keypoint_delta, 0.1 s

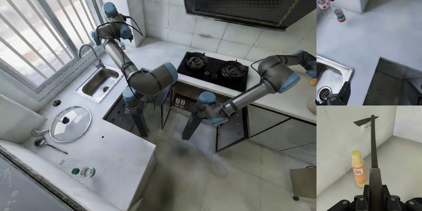R 1348 660 705, 82 53 21, 23 3 -97, 24. L -280 557 957, 2 87 49, 100 2 -7, 87. Camera 977, -2 85 52, 100 3 0

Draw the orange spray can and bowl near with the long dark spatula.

R519513522506499479496497525
